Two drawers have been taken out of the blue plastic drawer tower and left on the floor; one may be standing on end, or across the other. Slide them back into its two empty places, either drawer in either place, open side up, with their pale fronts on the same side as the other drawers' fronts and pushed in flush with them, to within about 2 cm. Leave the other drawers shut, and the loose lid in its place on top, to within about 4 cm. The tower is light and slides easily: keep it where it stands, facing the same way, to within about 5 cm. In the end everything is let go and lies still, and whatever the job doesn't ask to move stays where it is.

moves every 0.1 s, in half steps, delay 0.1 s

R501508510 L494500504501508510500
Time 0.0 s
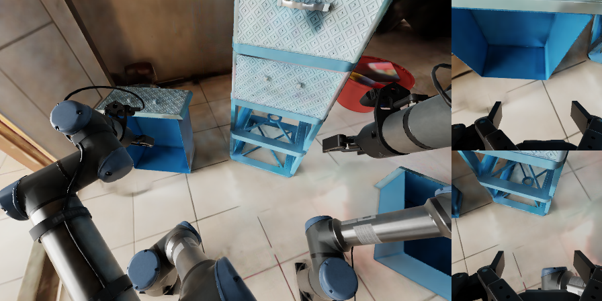C552 R578598329498588547600504496087 L420636365503587549600498496088

R501516518 L491500511501514520500
R504530532498500502500 L485500517504524532500
R504536538498500504500 L483500519504526534500
R511554551498500506500 L479498521507532542500
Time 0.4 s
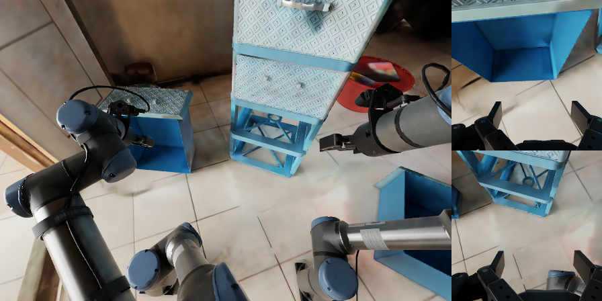C552 R578602333497588547600505496087 L418635367496587550598512486088

R513566557500500508500 L479498523509534544500
R524584561503500512500 L477498525513538547500
R529592556507498514500 L480498527517538547500
R539604546511498517500 L480496527519538547500
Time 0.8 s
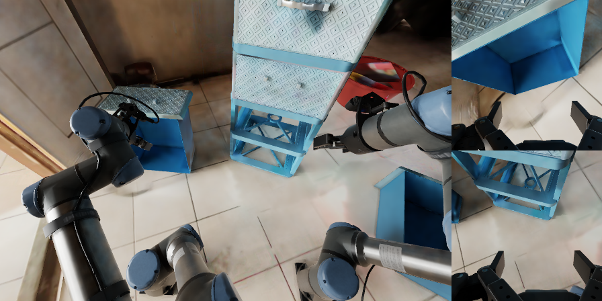C552 R581614343492588548599511496087 L414635372485580558586540468088

R546606535515496519500 L480498527521536545500
R553608519519496521500 L480496527525536543500
R559606508521496521500 L480496527527536542500
R562604494523496523500 L482494527528538540500
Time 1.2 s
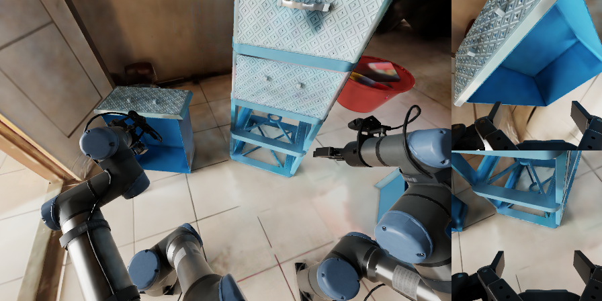C552 R589634349480581556597523501087 L410634377479565573561567458088

R563600488526496525500 L482496527530536540500
R559588480523496523500 L482496527534536538500
R553578479521496521500 L484496527536536536500
R543562479519496517500 L484494527536536532500
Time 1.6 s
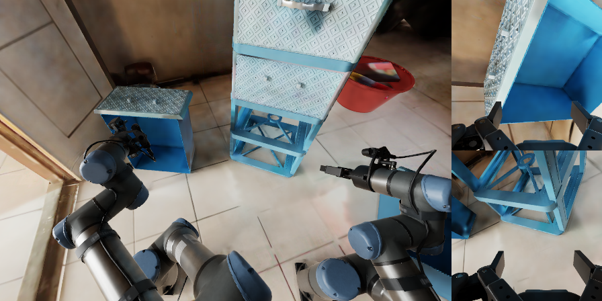C552 R600651346468568566593537508087 L407633382484544588532587463088

R537554482517498515500 L484496529536534530500
R529540486513498511500 L486498531534530524500
R525534486509500509500 L490500533529526520500
R514520493504498504500 L492500533523520513500
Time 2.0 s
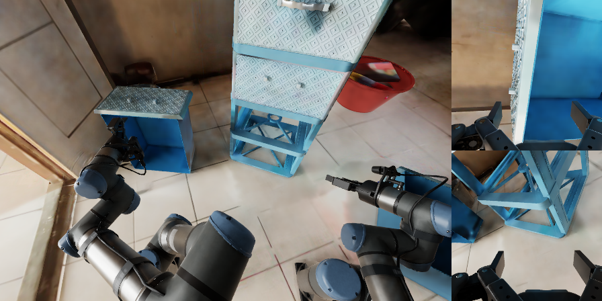C552 R607660343461557572589544513087 L404632388497521598509597479088

R506510496 L494502534521518511500
L496502538516514507500
L499502542514512507500
L501500548508508504500
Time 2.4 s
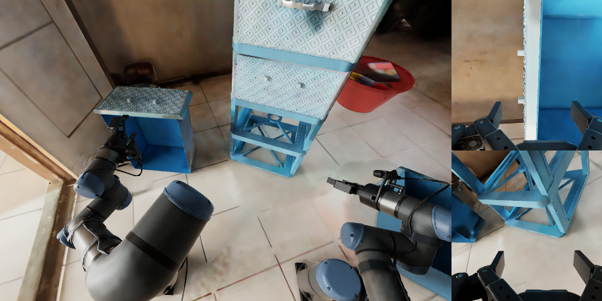C552 R608662342460556572588545514087 L403632394507508599500600491088

L501502552506504502500
L504500536
L501502516
hold
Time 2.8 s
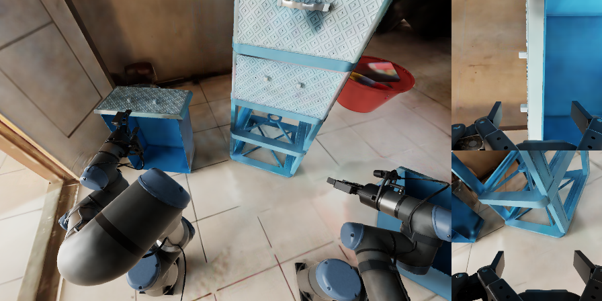C552 R608662342460556572588545514087 L404632401510505599499600495088

hold
L501502520
L502506540
L506506562
L506506570
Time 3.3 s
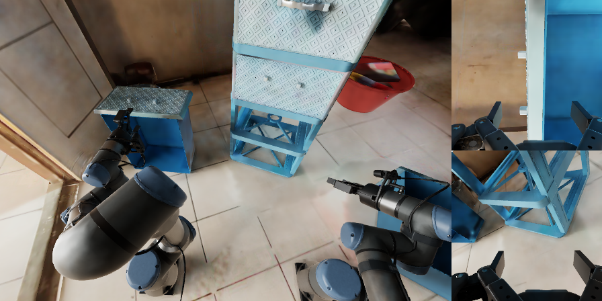C552 R608662343460556572588545514087 L404633406510505599499600495088

L508502568500500498474
L506504562500500498474
L505502546500500498475
L504502538500500500491
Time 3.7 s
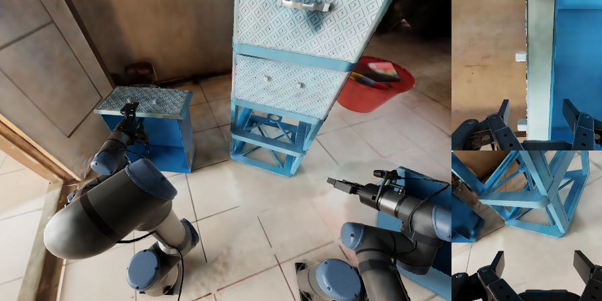C552 R608662343460556572588545514087 L405634417510505599500600495066

L503500520500500500460
L501502512500500500460
L500500504500500500460
L500500502500500500460
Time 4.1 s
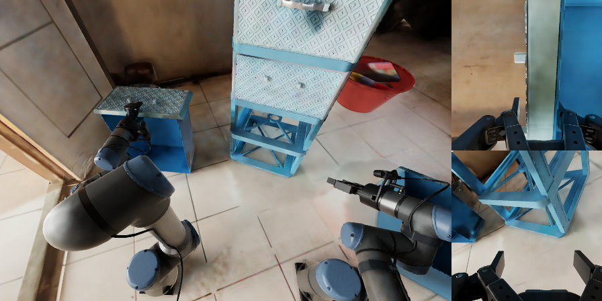C552 R608662343460556572588545514087 L405634421510505599500600495037

L500498502500500500471
L500500500500500500471
L500500500500500500471
L502480498
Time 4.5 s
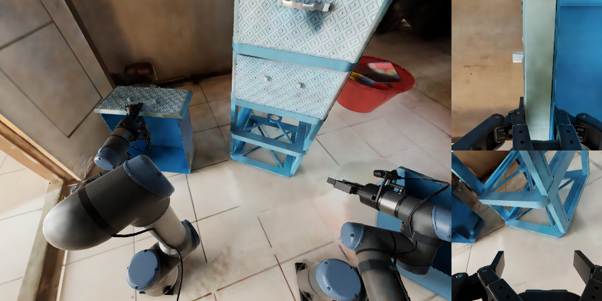C552 R608662343460556572588545514087 L405634421510505599500600495029

L504462496498498500490
L513438487494492500490
L521432479492488502490
L536434462486480501490
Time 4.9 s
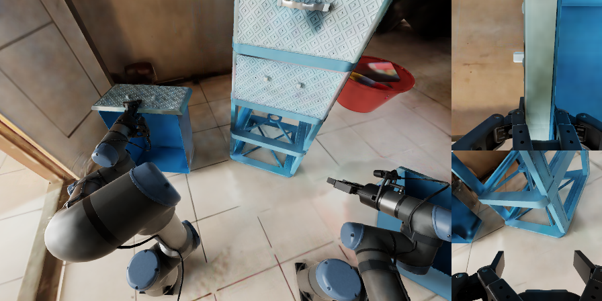C552 R608662343460556572588545514087 L406628420507508599501600492029

L543442451484474499490
L556456436478466497490
L558464432478462497490
L562476428476462495490
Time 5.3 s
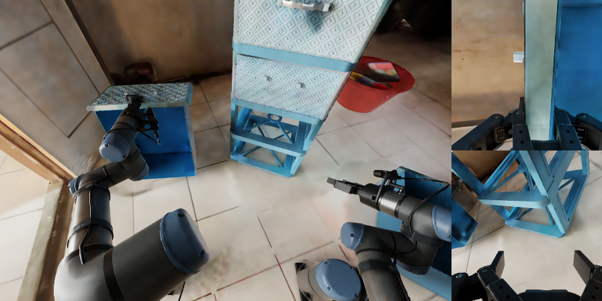C552 R608662343460556572588545514087 L414619411489520597504598481029

L560478430478462493490
L560486430477462491490
L560488428479462491490
L562492424479460489490
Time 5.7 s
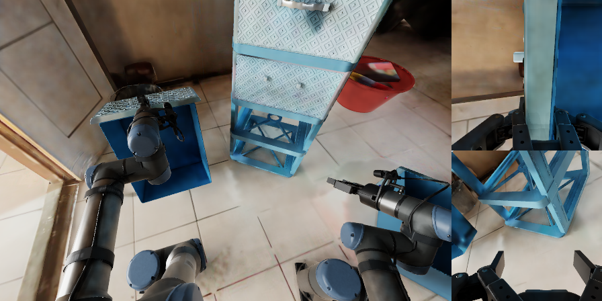C552 R608662343460556572588545514087 L425616398468536588515593468029

L563494422479460487490
L565496422481460485490
L563500422483460487490
L558502426485462487490
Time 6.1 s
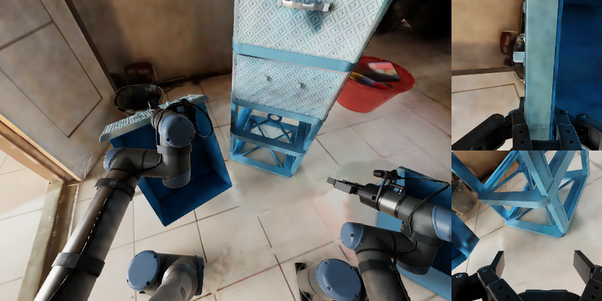C552 R608662343460556572588545514087 L436617384451550571532587461029

L554502431485464487490
L548504435487468487490
L548506435489468487490
L546508433489468487490
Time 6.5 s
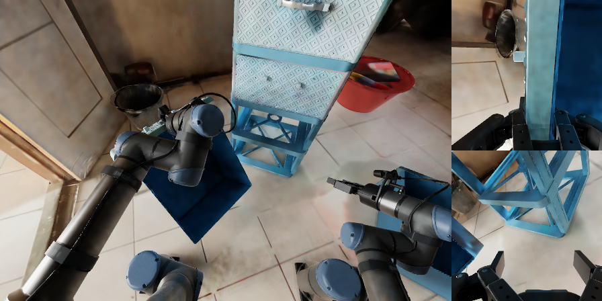C552 R608662343460556572588545514087 L446618371441561554547579462029

L548508429489466485490
L551512421489462485490
L557518414491458483490
L559522408491456481490
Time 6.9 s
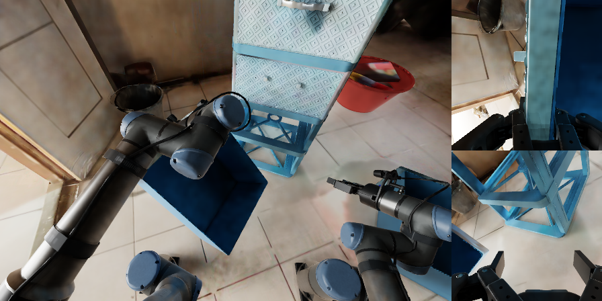C552 R608662343460556572588545514087 L455620358438570535563571469029

L556524404493456478490
L552526401493456478490
L550528399495456478490
L548530399497456478490
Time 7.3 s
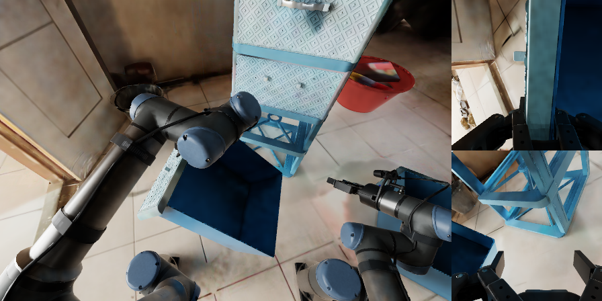C552 R608662343460556572588545514087 L465625340441579513578561485029

L546534399499456478490
L542538401501456478490
L540542401501456478490
L538548406503456480490
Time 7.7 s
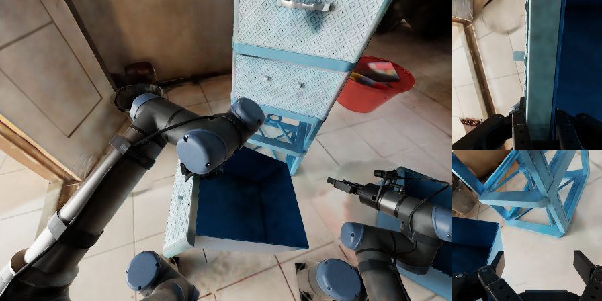C552 R608662343460556572588545514087 L474632322451587497587549508029

L538550408505456480490
L537558416507454480490
L537562422509454479490
L536572434509454481490
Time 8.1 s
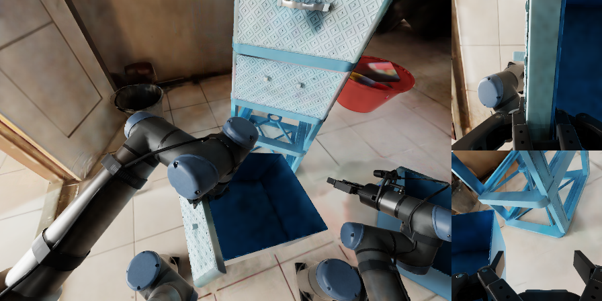C552 R608662343460556572588545514087 L481642306465593488586537535029

L538578440511456481490
L539588454511456481490
L542594461511456483490
L543604477513454485490
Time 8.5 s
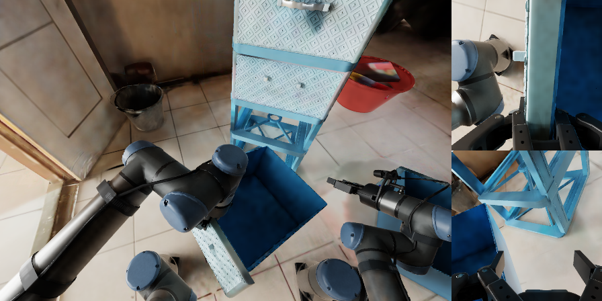C552 R608662343460556572588545514087 L488657295480597486576524560029

L543610485513454485490
L544610499515456487490
L543606507513460489490
L541594520511466491490
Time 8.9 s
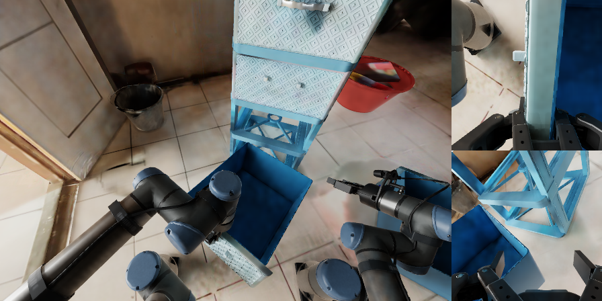C552 R608662343460556572588545514087 L496677293492599490557513581029

L538586526510470493490
L534560536508480496490
L528542540506486498490
L518518529504494498490
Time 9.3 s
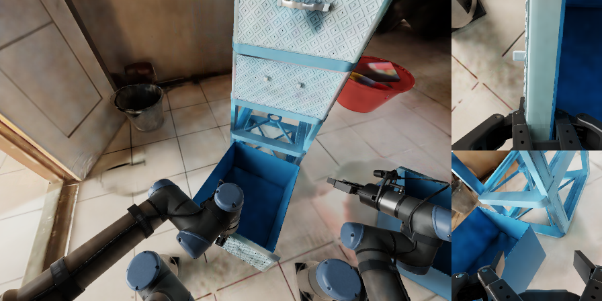C552 R608662343460556572588545514087 L502691298497600495543506590029

L507508514
hold
hold
hold
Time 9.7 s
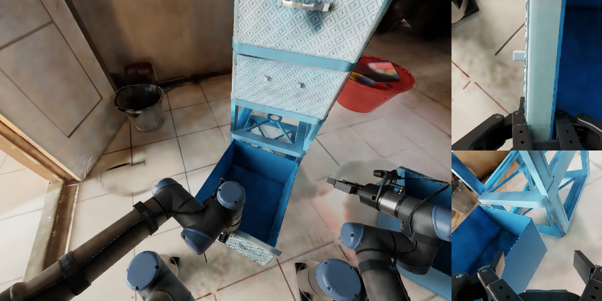C552 R608662343460556572588545514087 L504693301498600496541505591029

L503512510
L505528518
L508530528
L510520531
L512502535
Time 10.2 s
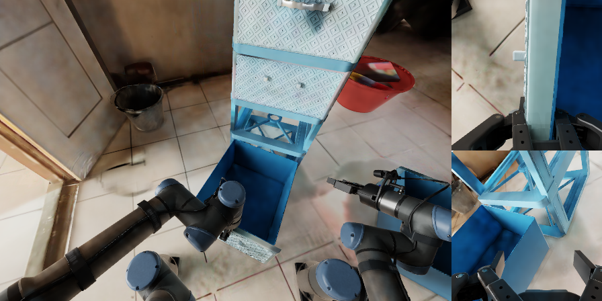C552 R608662343460556572588545514087 L505696304498600496541504591029

L514492537
L514486537
L514488537
L512498537502502500490
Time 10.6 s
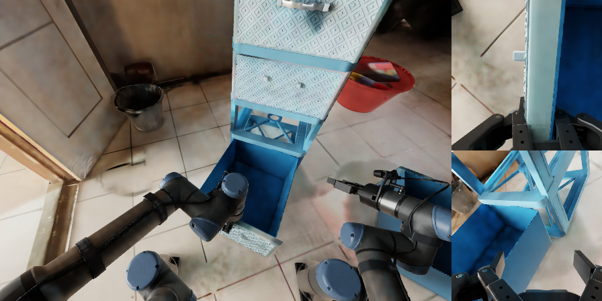C552 R608662343460556572588545514087 L507695310498600496541504591029

L510506537
L502512538504500498490
L494512538
L500516538
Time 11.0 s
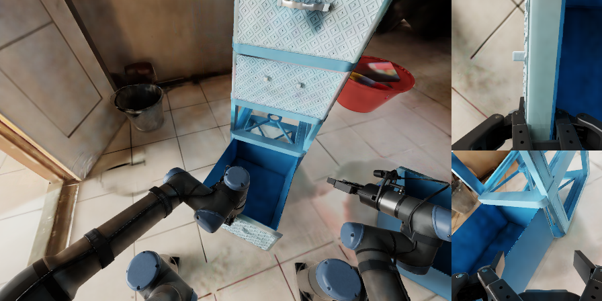C552 R608662343460556572588545514087 L508696317499600498542503591029

L512518537504500498490
L526520536504498498490
L530520536506496498490
L521514523
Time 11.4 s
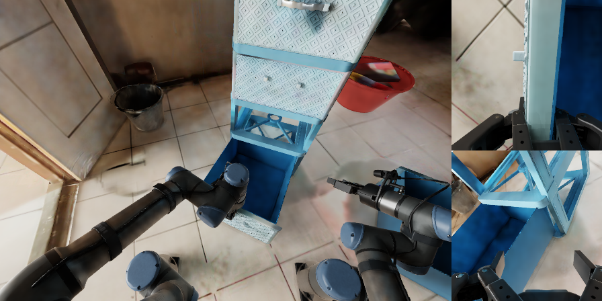C552 R608662343460556572588545514087 L511700324500600500541500591029

L511506509
hold
hold
L515506515
L528514528502498498490
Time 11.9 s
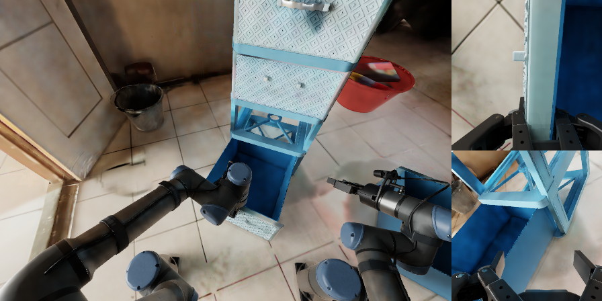C552 R608662343460556572588545514087 L513701326500600501540499592029

L547514547504494498490
L555508553502492500490
L566502570500492500490
L567502580500494500490
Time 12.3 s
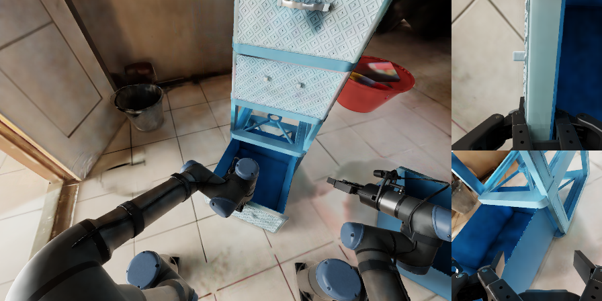C552 R608662343460556572588545514087 L521703334501600502537497593029

L558502593
L548500599
L540500604
L540502602
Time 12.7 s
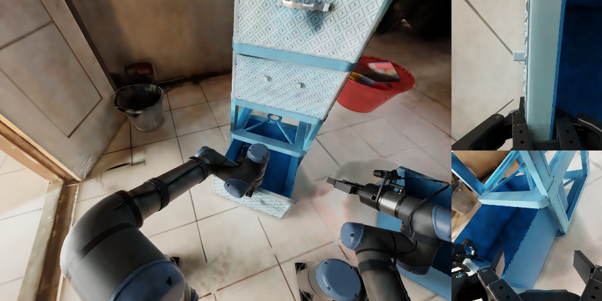C552 R608662343460556572588545514087 L532703351501600503535497594029

L538502598
L536502592
L529502578
L524502567
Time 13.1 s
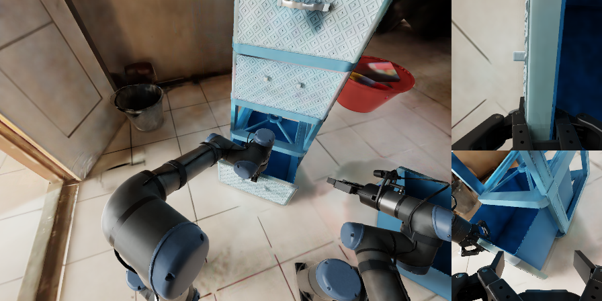C552 R608662343460556572588545514087 L539703369501600503535497594029

L517502547498500500539
L514500537500500500539
L507502518500500500539
L500504506498500500531
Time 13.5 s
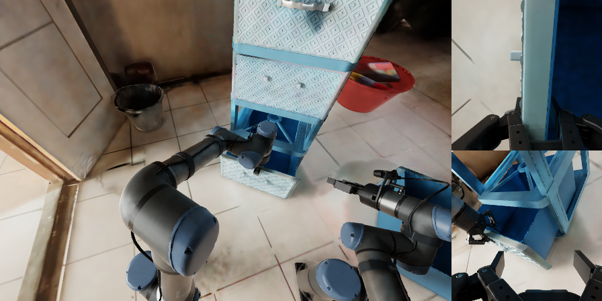C552 R608662343460556572588545514087 L542703377501600503535497594043

L498492500502500498518
L498478500508502496505
L498456500516504493500
L498444496521506491500
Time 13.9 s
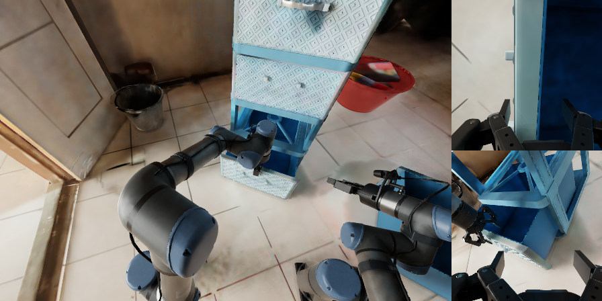C552 R608662343460556572588545514087 L542700378503600506535493593068

L498428492529508484500
L497420488537510480500
L492442474541512477500
L490472461543512477500
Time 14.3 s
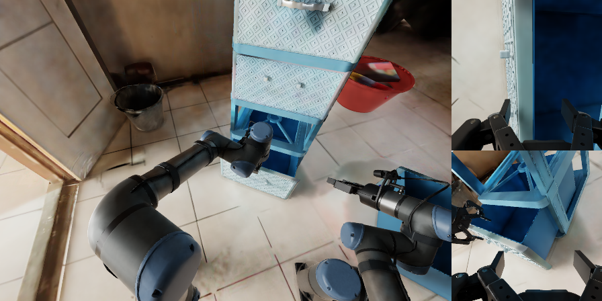C552 R608662343460556572588545514087 L542687377515596525538471588068

L485498451543512477500
L485500451543512479500
L487504455539512480500
L487506457537512482500
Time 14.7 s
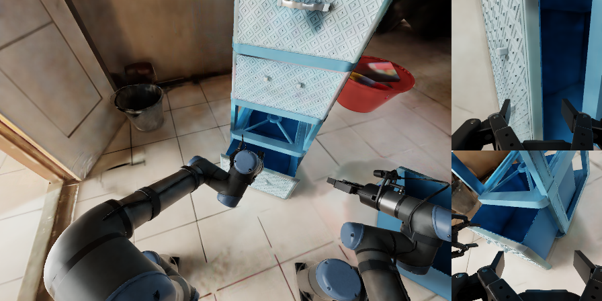C552 R608662343460556572588545514087 L540685369530582549538443573068

L494520474533510482500
L497530488531510484500
L504544506527508486460
L505550512525508486460
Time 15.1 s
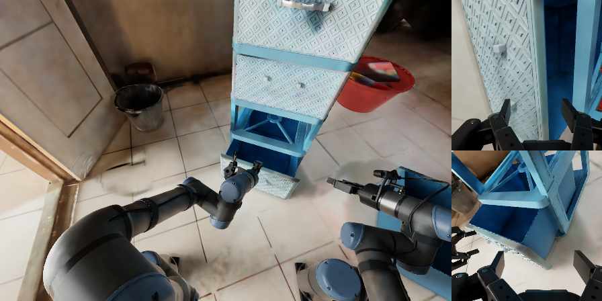C552 R608662343460556572588545514087 L539687366543565563534424556067

L507550516519506489460
L505544514517506491460
L503534512512504493465
L502530508510504495473
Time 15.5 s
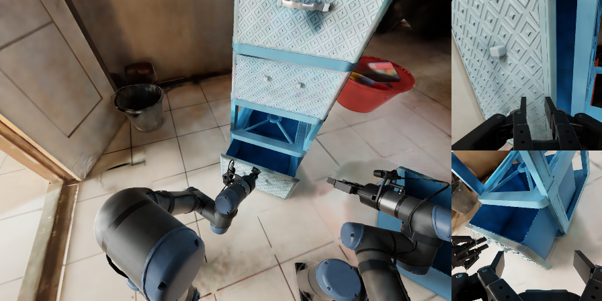C552 R608662343460556572588545514087 L540695368550553569530415543021

L500520504504502498485
L500512500
L498506500
L498506500
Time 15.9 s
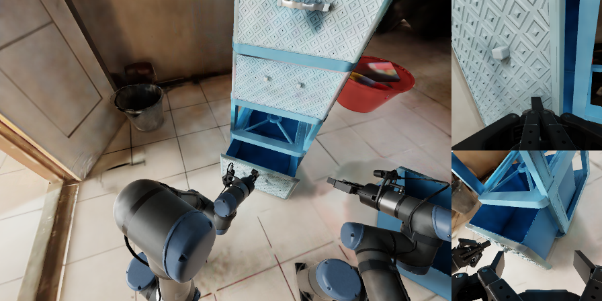C552 R608662343460556572588545514087 L540697369551550570529413540000

L498506500
L498504498
L498504498
L500504498
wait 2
R524502505496496496500 L508502502
R549502509492492494500 L516502503
R579504513485488489500 L521502513
R589504513483484489500 L519504523
R611506515479480483500 L518504535
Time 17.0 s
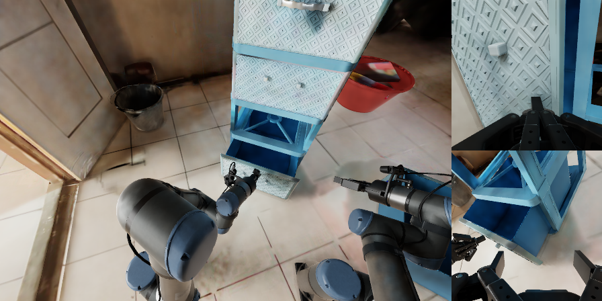C552 R617663344459562566589542516087 L543697370551550570529413540000

R625506516479478483500 L519502541
R637506518477476479500 L519502549
R641506515479474479500 L519502553
R641504515479472479500 L519502555
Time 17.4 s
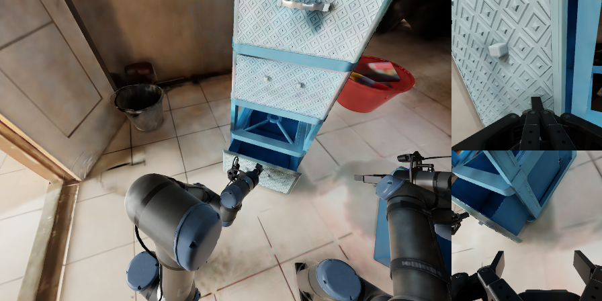C552 R640664347458575551591535523087 L547697378551550570529413540000

R641506513481472479500 L519502555
R641506511481472479500 L519502551
R643506509483472479500 L519504547
R643504507485472479500 L515504541
